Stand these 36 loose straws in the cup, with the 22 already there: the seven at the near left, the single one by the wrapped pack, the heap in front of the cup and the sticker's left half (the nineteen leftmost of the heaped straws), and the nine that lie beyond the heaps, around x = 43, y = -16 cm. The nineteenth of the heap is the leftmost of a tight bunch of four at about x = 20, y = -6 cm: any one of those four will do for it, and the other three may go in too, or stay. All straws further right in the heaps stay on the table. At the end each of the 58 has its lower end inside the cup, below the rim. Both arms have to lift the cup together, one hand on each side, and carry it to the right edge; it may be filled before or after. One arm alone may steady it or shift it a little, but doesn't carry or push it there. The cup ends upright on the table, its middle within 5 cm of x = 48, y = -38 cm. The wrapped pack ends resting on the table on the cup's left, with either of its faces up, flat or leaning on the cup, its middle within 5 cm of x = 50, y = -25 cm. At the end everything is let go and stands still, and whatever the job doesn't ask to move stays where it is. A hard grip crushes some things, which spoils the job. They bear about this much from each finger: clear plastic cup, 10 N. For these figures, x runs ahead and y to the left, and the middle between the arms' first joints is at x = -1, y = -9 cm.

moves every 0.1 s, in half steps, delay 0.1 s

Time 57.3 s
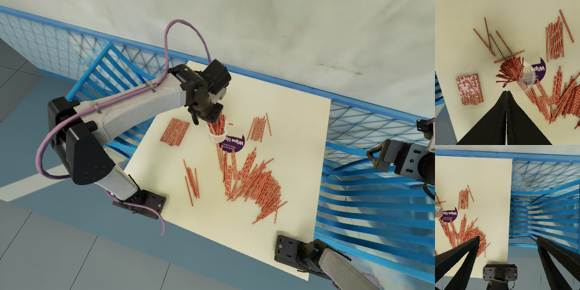C569 R602600276514588545596499472090 L490638329513595527589501454000

L500484500
L500484500
L500484500
L500486500
L500492500
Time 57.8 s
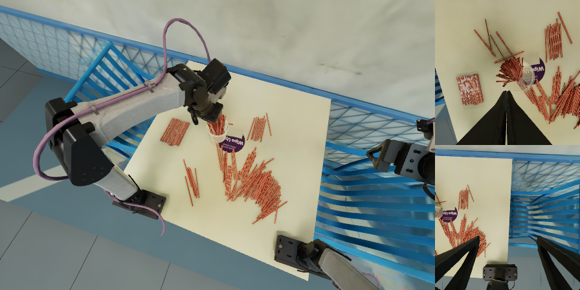C569 R602600276514588545596499472090 L490637329514595528589500454000

hold
hold
hold
L503516525500486500500
